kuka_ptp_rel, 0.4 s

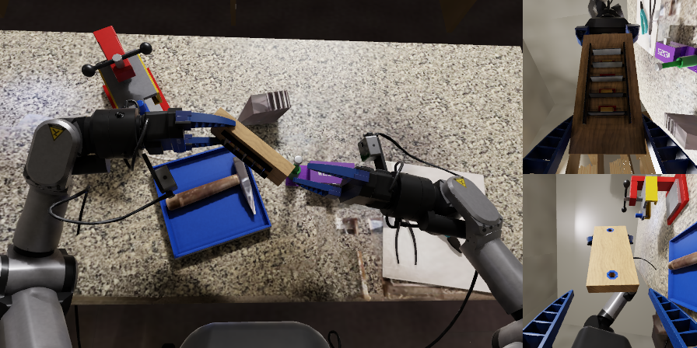R joints -33 -81 38 -95 -7 -63 63, 382 -135 221, 19 98 11, 10 9 -99, 99. L joints -52 41 -9 -83 -60 -68 65, 464 17 243, 10 -99 -10, 10 11 -99, 80. Camera 156 -12 848, 34 -6 -94, -1 -100 6

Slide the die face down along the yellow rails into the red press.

R: PTP_REL {A1 -4.17, A2 4.32, A3 1.92, A4 -3.18, A5 1.90, A6 7.50, A7 1.44}
R: GRIP(99.6)
L: PTP_REL {A1 -0.02, A2 0.00, A3 -0.02, A4 0.06, A5 0.00, A6 -0.04, A7 0.05}
L: GRIP(39.6)
